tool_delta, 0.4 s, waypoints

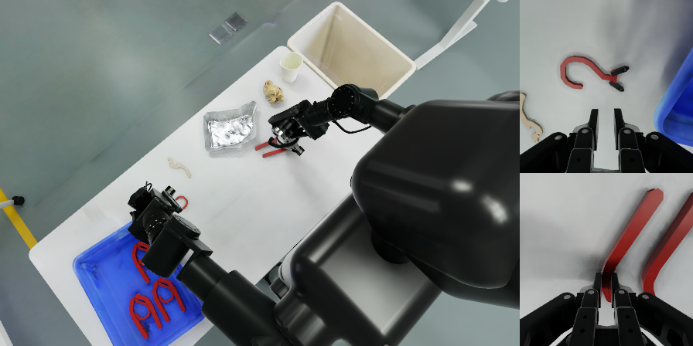R 104 1104 404, 12 99 13, -72 -1 70, 13. L -316 1044 177, -13 98 15, -62 3 -79, 19. Camera 1121, 0 96 26, 100 0 0

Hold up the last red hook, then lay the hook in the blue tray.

R500500501500500500487 L500496508499498515501
